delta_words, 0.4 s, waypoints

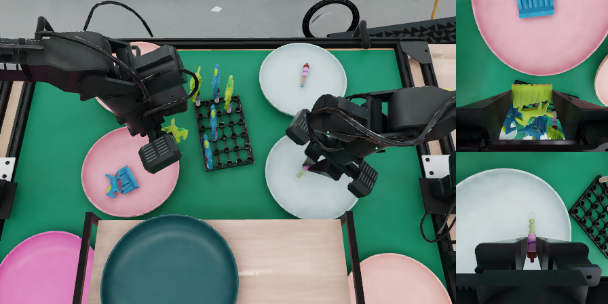R 160 688 264, -40 92 4, -76 -36 55, 10. L -122 644 299, 25 97 -3, -41 13 90, 54. Camera 749, 0 92 39, 100 0 0

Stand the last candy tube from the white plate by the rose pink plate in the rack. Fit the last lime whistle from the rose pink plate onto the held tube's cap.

R left 11 up 7 away 13 tipaway 10 ccw 10 tipleft 2 close 10 L right 21 up 18 away 7 tipaway 1 cw 3 tipright 7 close 40
